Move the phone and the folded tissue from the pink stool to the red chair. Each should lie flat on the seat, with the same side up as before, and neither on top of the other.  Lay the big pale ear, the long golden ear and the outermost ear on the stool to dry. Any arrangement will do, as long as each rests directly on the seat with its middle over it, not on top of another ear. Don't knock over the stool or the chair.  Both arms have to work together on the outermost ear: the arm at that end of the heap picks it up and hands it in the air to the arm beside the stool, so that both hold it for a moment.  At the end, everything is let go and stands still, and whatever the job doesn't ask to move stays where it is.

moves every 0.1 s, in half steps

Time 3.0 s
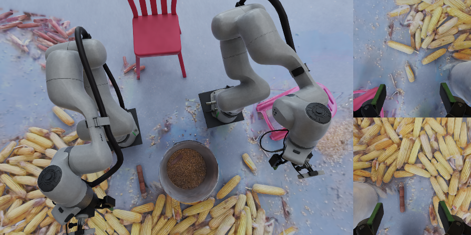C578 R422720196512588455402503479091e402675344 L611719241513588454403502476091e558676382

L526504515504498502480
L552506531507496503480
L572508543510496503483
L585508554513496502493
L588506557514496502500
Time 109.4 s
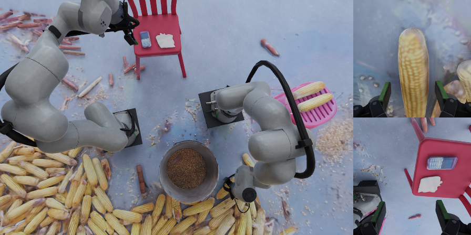C578 R447722395525597506477500597084e387654279 L583841207500600500565500424077e588678261

L500528496
L502524496
L502522496
L502522496
L502520496
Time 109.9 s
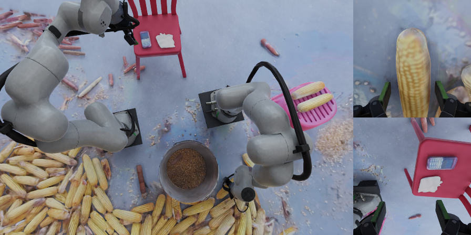C578 R447722395525597506477500597084e387654279 L583845207500600500565500424077e588681259

L502514496
L499508497
L501504498
hold
hold
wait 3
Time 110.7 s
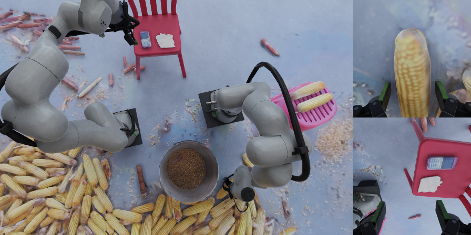C578 R447722395525597506477500597084e387654279 L583846207500600500565500424077e588683258

L500500500500500500460
L500500500500500500460
L500500500500500500460
L500500500500500500460
L500500500500500500460
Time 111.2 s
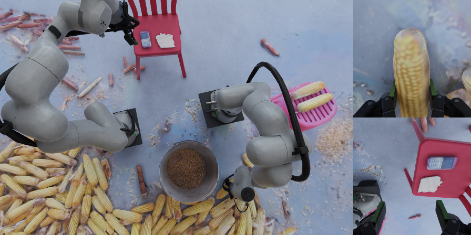C578 R447722395525597506477500597084e387654279 L583846206500600499565500424052e588683258

L497500501502500501460
L497500501502500501460
L499500502502500501460
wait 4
L499452502
L499404502
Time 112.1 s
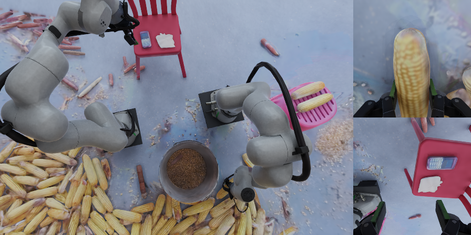C578 R447722395525597506477500597084e387654279 L583845206500600500565500424052e588681259

L507358508
L518322518
L520352527
L535354552499506497490
L542360571501508498490
